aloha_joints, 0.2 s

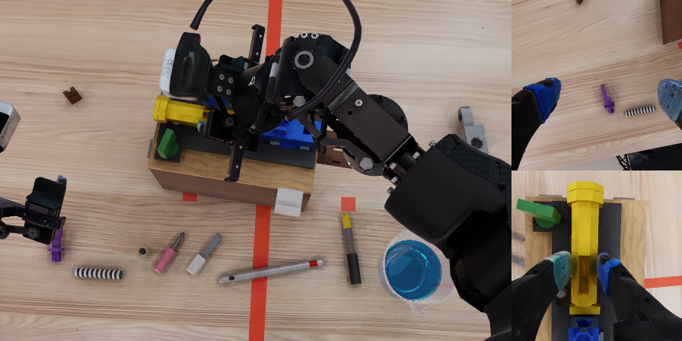R joints 61 10 -74 57 49 37 -45, 354 69 158, 9 53 -84, 99 -11 4, 22. L joints 13 -52 -7 112 -51 -3 65, 269 261 181, 48 -10 -87, -26 -97 -3, 82. Camera 128 1 819, 24 1 -97, 6 -100 0
[0.220, -0.916, -0.122, 1.951, -0.896, -0.045, 1.128, 0.86, 1.056, 0.180, -1.291, 1.000, 0.860, 0.647, -0.783, 0.23]

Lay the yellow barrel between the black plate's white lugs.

[0.220, -0.916, -0.122, 1.951, -0.896, -0.045, 1.128, 0.86, 1.056, 0.199, -1.290, 1.011, 0.872, 0.651, -0.794, 0.00]
